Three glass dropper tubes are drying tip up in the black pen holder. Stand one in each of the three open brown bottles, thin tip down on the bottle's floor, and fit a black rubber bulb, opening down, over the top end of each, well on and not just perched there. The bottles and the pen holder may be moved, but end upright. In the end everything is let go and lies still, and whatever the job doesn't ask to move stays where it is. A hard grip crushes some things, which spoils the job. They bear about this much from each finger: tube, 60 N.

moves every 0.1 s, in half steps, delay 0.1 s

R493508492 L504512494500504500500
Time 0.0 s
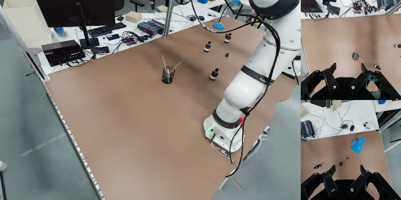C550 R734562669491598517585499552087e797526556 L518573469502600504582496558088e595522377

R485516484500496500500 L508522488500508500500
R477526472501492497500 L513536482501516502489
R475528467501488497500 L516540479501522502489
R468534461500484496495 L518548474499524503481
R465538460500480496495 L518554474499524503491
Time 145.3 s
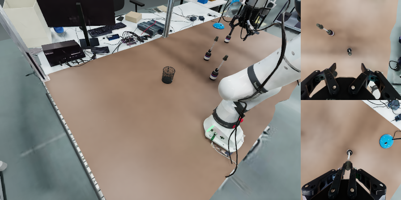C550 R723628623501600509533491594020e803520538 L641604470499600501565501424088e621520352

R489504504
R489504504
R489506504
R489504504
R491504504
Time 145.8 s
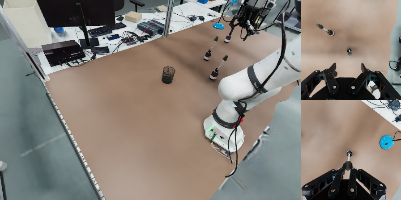C550 R721629625501600509533491594020e801521540 L641604470499600501565501424088e621520352

R493506503
R493506503
R494506502
R496508501
R500506500
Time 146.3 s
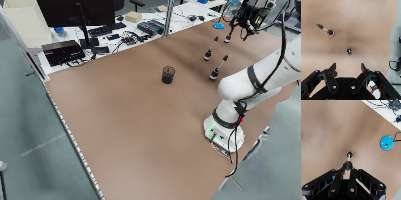C550 R719631625501600509533491594020e800521542 L641604470499600501565501424088e621520352

R500506500
R502506499
R502506499
R504508499
R504508500
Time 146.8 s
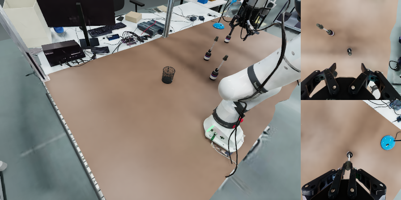C550 R720632625501600509532492594020e800521542 L641604470499600501565501424088e621520352

R503510501
R501512502
R499514503
R499514503
R499512503
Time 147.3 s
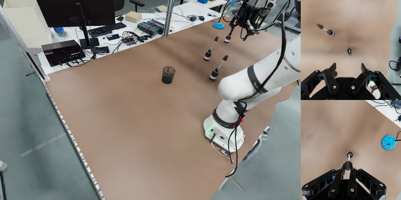C550 R720635625501600509533492594020e799522542 L641604470499600501565501424088e621520352

R501510502
R501512502
R501512502
R500512504
R500512504
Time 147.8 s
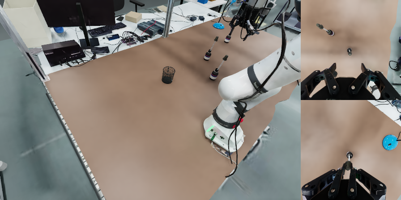C550 R720638625501600509532492594020e798522543 L641604470499600501565501424088e621520352

R501512502
R501514502
R501514502
R500500500
R500500500
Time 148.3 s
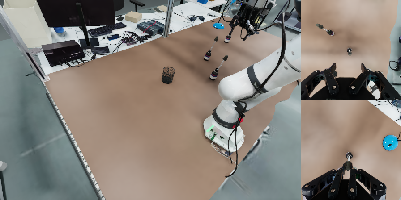C550 R720639626500600509533491594020e797522544 L641604470499600501565501424088e621520352

hold
hold
hold
R500500500500500500522
R500502500500500500522
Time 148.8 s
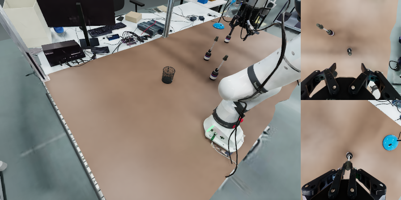C550 R720639626501600509533491594020e797522544 L641604470499600501565501424088e621520352

R500502500500500500522
R500500500500500500513
hold
hold
hold
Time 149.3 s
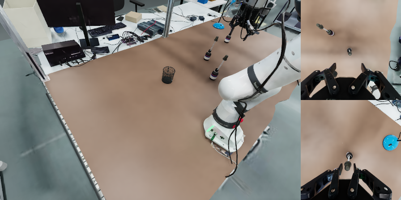C550 R720639626501600509533492594042e797522544 L641604470499600501565501424088e621520352

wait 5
R499486498
R499474498
R500454496
R500446496
R499428496500500500533
R499416496500500500533
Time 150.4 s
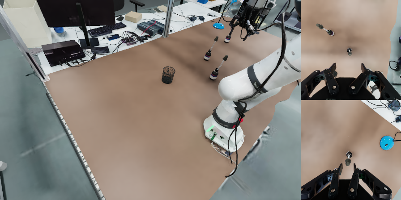C550 R720629625500600509533491594043e801521541 L641604470499600501565501424088e621520352

R499420496498500501540
R499432496498500501533
R498450501498498501523
R500456500499498498513
R499464498
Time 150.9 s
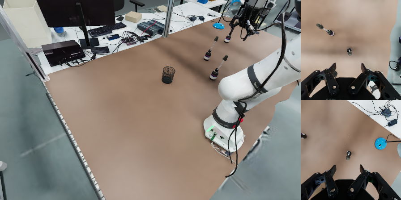C550 R720611625500600510533491594086e805520537 L641604470499600501565501424088e621520352

R497470499
R500478500
R500482500
R500490500
R500496500
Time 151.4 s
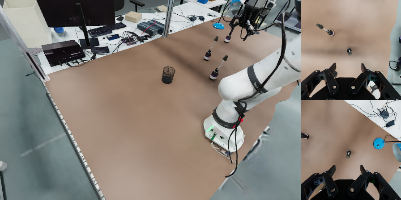C550 R720605625501600510532491594087e805520536 L641604470499600501565501424088e621520352

hold
hold
hold
hold
hold
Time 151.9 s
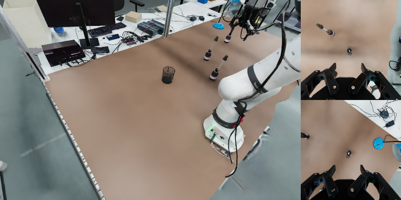C550 R720604625501600509532491594087e805520536 L641604470499600501565501424088e621520352

hold
hold
hold
hold
hold
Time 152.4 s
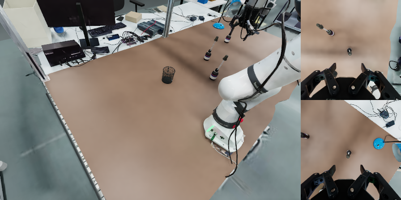C550 R720604625501600509532491594087e805520536 L641604470499600501565501424088e621520352

hold
hold
hold
hold
hold
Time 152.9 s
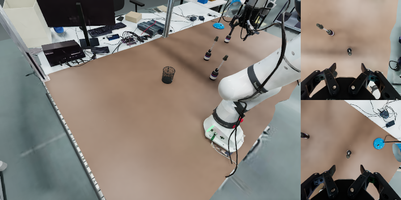C550 R720604625501600509532491594087e805520536 L641604470499600501565501424088e621520352

done
